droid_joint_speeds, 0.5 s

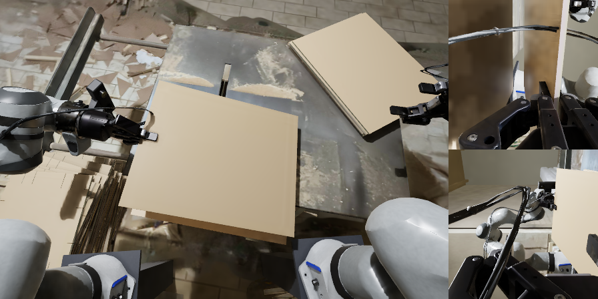R joints -66 18 11 -129 49 69 119, 344 -426 261, 18 98 1, 0 1 -100, 80. L joints -104 -42 123 -143 -37 115 -122, 343 155 128, -23 -96 -14, -3 -14 99, 7. Camera 76 2 676, 38 -5 -92, -6 -100 3

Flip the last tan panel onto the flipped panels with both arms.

[0.00, 0.00, 0.00, 0.00, 0.00, 0.00, 0.00, 0.08, -0.10, -0.20, 0.17, 0.07, 0.17, 0.12, 0.02, 1.00]
